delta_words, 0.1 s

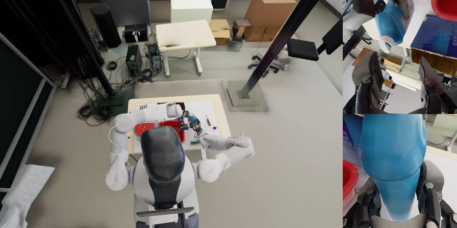R 173 1174 604, -46 7 89, 88 -13 46, 50. L 105 1038 560, 40 86 31, -91 41 4, 55. Camera 1294, 0 87 49, 100 0 0

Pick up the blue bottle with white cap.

R right 3 away 7 tipaway 1 ccw 14 tipright 8 close 41 L right 0 tipaway 0 open 1
